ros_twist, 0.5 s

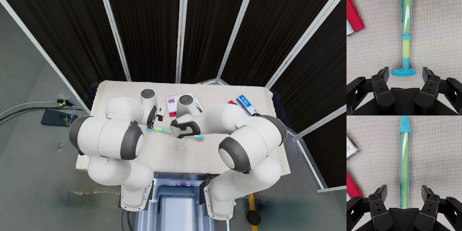R 350 3 115, 0 0 -100, -99 11 0, 62. L 371 196 115, 1 1 -100, -99 11 0, 62. Camera -145 36 1195, 47 3 -88, 9 -100 2

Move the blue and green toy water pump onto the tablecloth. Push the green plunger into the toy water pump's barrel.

right_twist: {linear: {x: 0.001, y: 0.000, z: 0.000}, angular: {x: 0.00, y: 0.00, z: 0.00}}
right_gripper: {position: 0.062}
left_twist: {linear: {x: 0.000, y: 0.001, z: 0.000}, angular: {x: 0.00, y: 0.00, z: 0.00}}
left_gripper: {position: 0.062}
